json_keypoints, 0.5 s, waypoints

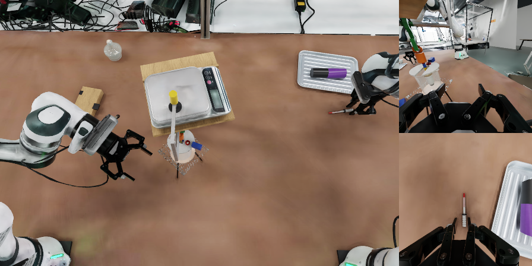R 581 -586 26, -4 21 -98, 99 14 -1, 31. L 260 184 203, -45 -83 -34, -88 48 0, 88. Camera 3 0 1023, 42 2 -91, 3 -100 -1
{"right": {"points": [585.5, -610.3, 143.5, 555.9, -589.2, 26.3, 606.1, -582.1, 25.9]}, "left": {"points": [313.5, 283.6, 244.4, 212.4, 210.1, 203.2, 307.3, 158.7, 203.4]}}

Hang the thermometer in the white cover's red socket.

{"right": {"points": [590.3, -610.0, 133.5, 560.8, -589.0, 16.3, 610.7, -581.6, 16.0]}, "left": {"points": [313.5, 283.4, 244.8, 212.5, 210.1, 203.4, 307.0, 158.8, 203.5]}}
